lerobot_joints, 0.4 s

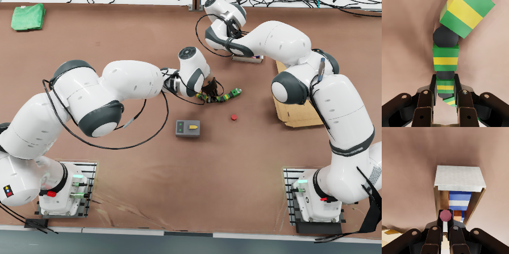R joints 30 66 3 -50 -27 94 -46, 648 -257 51, -7 -53 -85, 100 -9 -3, 8. L joints -60 50 6 -89 -42 151 -107, 406 -117 23, -4 -37 -93, 99 -11 0, 25. Camera -142 -15 1094, 35 1 -94, 2 -100 -1
{"right_j1.pos": 30.2, "right_j2.pos": 66.1, "right_j3.pos": 3.1, "right_j4.pos": -49.6, "right_j5.pos": -27.2, "right_j6.pos": 94.1, "right_j7.pos": -46.2, "right_grip.pos": 9, "left_j1.pos": -60.5, "left_j2.pos": 50.0, "left_j3.pos": 6.4, "left_j4.pos": -89.4, "left_j5.pos": -42.4, "left_j6.pos": 151.0, "left_j7.pos": -106.9, "left_grip.pos": 28}

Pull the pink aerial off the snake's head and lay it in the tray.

{"right_j1.pos": 30.5, "right_j2.pos": 66.1, "right_j3.pos": 2.8, "right_j4.pos": -49.5, "right_j5.pos": -27.4, "right_j6.pos": 93.8, "right_j7.pos": -46.3, "right_grip.pos": 22, "left_j1.pos": -60.5, "left_j2.pos": 50.0, "left_j3.pos": 6.4, "left_j4.pos": -89.4, "left_j5.pos": -42.4, "left_j6.pos": 151.0, "left_j7.pos": -106.9, "left_grip.pos": 0}
